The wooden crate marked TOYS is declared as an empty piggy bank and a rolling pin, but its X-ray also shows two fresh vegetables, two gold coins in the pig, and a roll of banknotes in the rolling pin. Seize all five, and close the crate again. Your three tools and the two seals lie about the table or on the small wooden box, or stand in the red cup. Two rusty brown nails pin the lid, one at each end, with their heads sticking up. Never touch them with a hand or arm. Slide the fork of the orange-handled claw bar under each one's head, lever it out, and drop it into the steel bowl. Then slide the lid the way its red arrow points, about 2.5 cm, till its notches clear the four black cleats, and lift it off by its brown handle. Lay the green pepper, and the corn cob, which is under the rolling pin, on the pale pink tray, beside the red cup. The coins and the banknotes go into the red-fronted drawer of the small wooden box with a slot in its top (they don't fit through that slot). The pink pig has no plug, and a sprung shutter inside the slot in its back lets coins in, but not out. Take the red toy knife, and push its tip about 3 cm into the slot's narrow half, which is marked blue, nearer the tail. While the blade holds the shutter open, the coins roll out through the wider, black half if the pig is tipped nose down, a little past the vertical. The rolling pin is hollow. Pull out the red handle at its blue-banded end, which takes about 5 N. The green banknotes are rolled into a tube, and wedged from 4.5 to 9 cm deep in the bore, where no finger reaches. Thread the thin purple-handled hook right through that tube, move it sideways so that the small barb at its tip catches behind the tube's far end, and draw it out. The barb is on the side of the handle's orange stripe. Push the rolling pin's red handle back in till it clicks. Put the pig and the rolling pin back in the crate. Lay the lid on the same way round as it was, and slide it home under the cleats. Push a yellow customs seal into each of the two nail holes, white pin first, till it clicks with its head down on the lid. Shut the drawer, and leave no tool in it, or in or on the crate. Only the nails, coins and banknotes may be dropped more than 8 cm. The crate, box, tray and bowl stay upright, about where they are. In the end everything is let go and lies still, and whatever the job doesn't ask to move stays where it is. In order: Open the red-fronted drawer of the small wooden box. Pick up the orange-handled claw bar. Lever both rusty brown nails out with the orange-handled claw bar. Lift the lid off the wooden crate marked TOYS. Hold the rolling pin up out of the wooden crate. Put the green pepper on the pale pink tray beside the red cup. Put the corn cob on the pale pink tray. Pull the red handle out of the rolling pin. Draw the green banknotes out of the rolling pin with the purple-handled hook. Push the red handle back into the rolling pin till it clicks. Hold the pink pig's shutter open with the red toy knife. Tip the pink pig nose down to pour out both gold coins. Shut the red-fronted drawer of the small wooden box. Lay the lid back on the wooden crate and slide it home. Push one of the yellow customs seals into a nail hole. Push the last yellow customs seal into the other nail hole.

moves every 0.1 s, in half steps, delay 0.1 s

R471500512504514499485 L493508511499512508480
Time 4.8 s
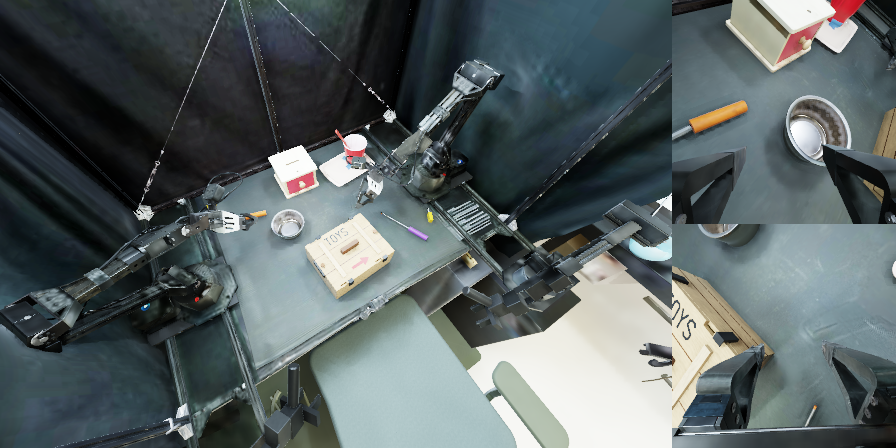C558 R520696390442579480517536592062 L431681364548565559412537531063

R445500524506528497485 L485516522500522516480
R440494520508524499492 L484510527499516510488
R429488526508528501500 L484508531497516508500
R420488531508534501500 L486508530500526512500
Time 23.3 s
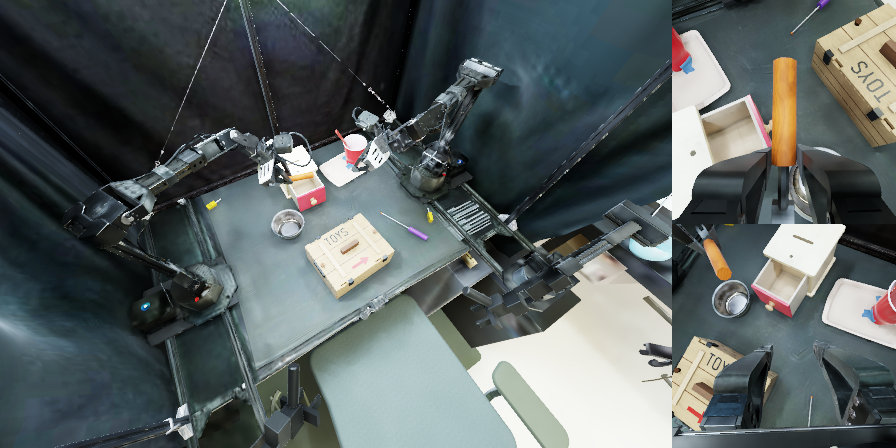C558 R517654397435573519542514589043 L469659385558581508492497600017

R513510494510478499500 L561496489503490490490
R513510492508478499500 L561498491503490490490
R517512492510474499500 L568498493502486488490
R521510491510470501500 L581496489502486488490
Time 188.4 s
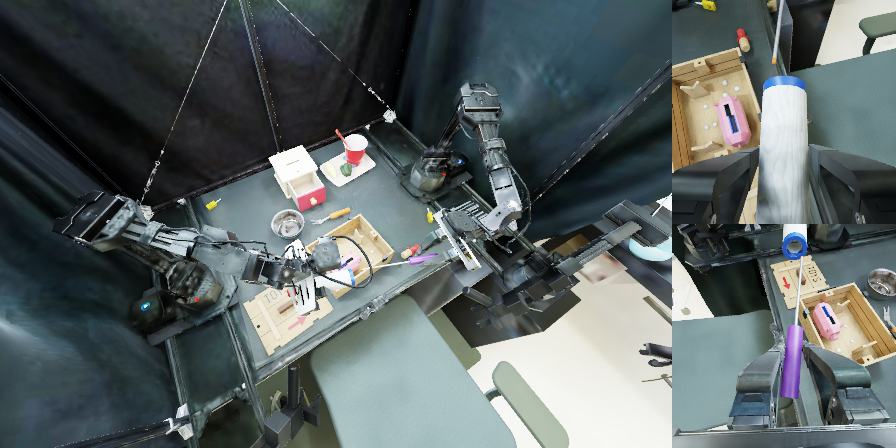C558 R551650311423558473468501595018 L499650298556582514475501597039

R492498501498482502490
R490498499498488502490
R486496500498494502490
R484498498
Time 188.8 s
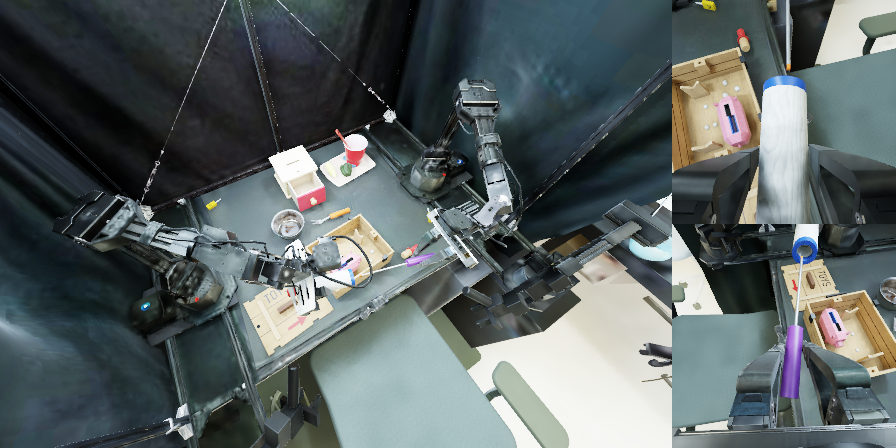C558 R549650311425557466460502592018 L499650298556582514475501597039

R482498499
R477498495
R471498494
R471498492
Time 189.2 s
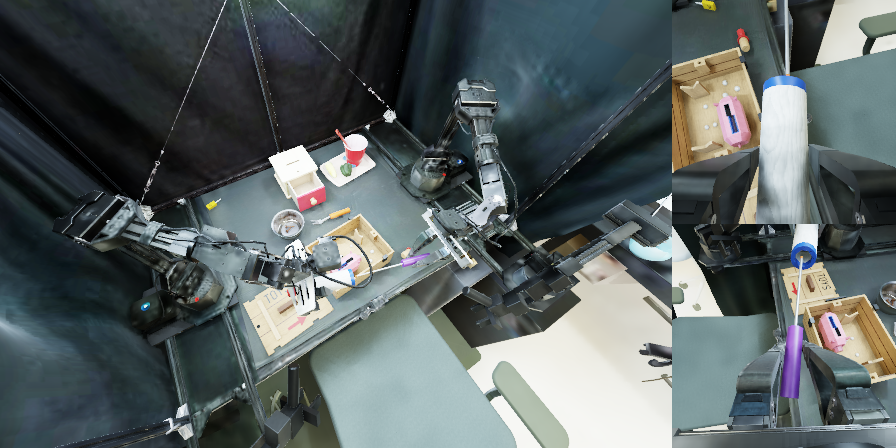C558 R546650310425557466459501591018 L499650298556582514475501597039

R475496491
R481496491
R489496491
R489498493
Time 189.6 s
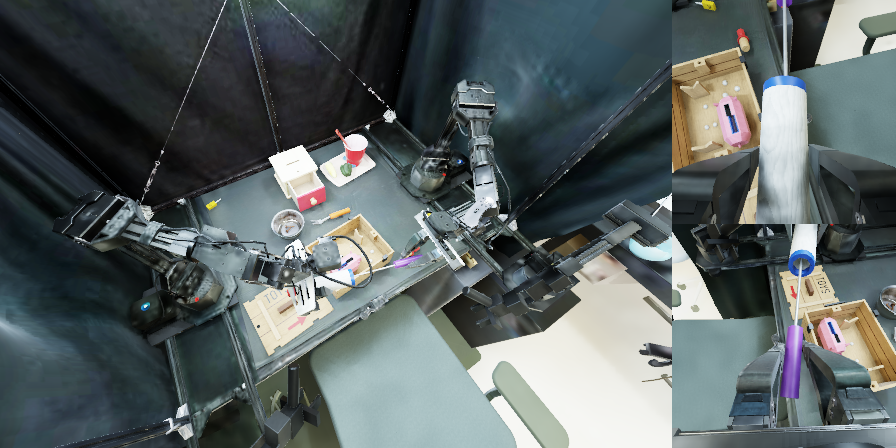C558 R541650310425557466459501591018 L499650298556582514475501597039

R487494492
R485496492500500500490
R485496492
R491496495
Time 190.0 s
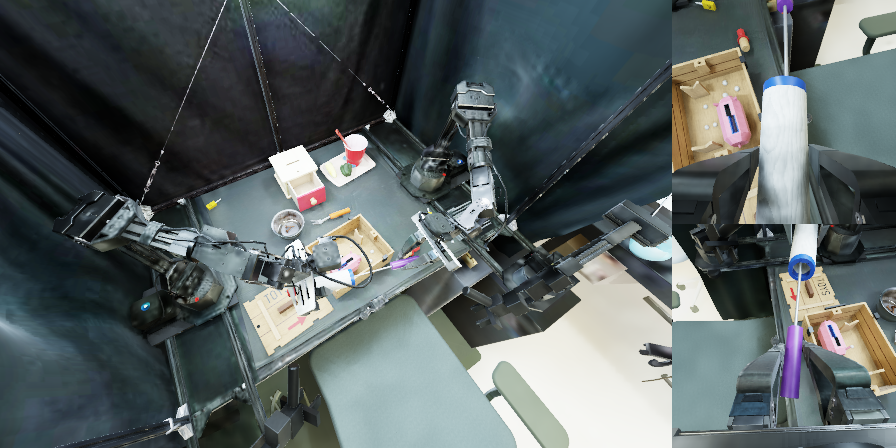C558 R539650309425557466460501591018 L499650298556582514475501597039

R495494495
R497496496
R499496496
R499494496
R499496496
R499494496
R499496496
R499494496
R499496496
R500496498
R500496498
R500496498
R500496498
R500494498
R500496498
R500496498
R500496498
R500496498
R500496498
hold
R496500503
R495502505
R493502507
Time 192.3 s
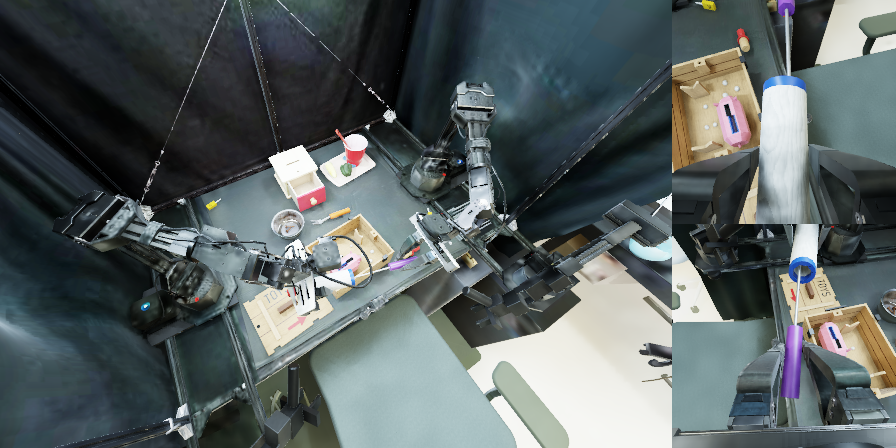C558 R538650308425557466459501591018 L499650298556582514475501597039

R491502509
R489502508
R488498504
R486496502
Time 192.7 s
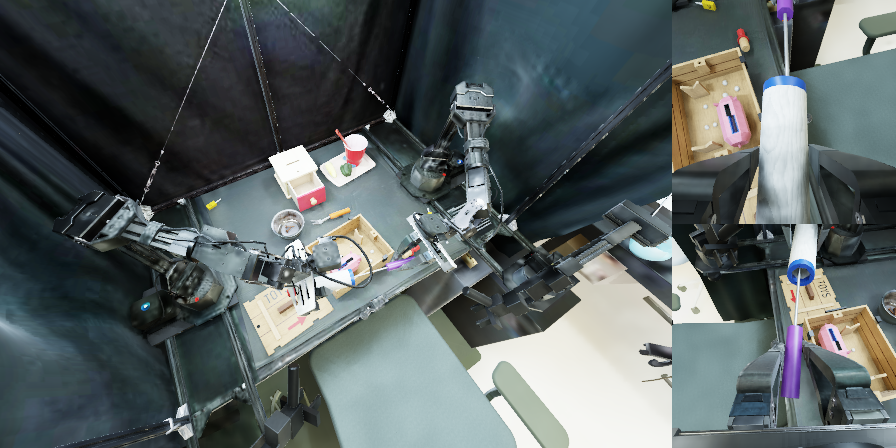C558 R537650308425556466459501591018 L499650298556582514475501597039

R488498500
R488498498
R487498496
R487498496
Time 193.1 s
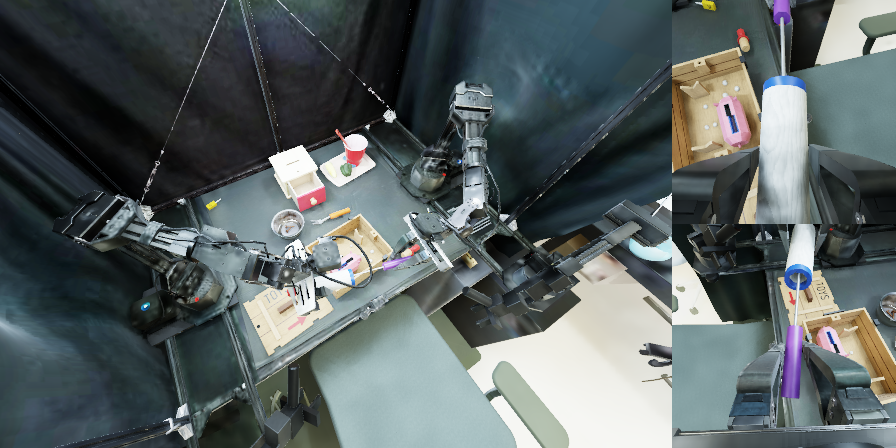C558 R535650308425556466459501591018 L499650297556582514475501597039

R483500496
R477500497
R500500500 L501500506
R500500500 L501498508
